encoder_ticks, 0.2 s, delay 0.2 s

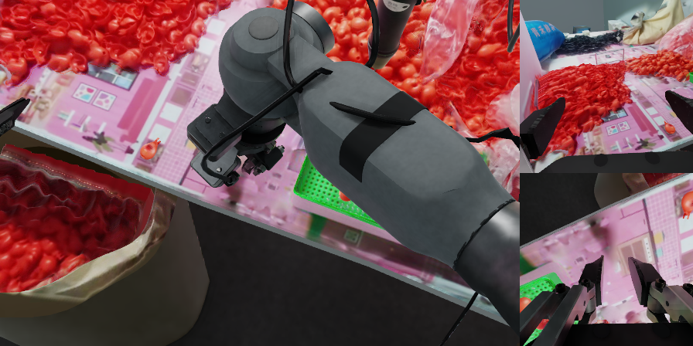R joints -140 -70 102 89 11 5 -68, 474 38 69, 6 16 -99, 32 93 17, 29. L joints 98 -64 -70 -135 -40 32 25, 420 320 179, 93 -27 -26, -27 -96 3, 100. Camera 155 -135 959, 33 15 -93, 41 -91 0
459,1255,3212,3055,2177,2109,1272,29,3165,1320,1252,515,1597,2417,2334,100

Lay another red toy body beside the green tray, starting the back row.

491,1317,3172,3087,2207,2057,1285,30,3165,1320,1252,515,1597,2417,2334,100
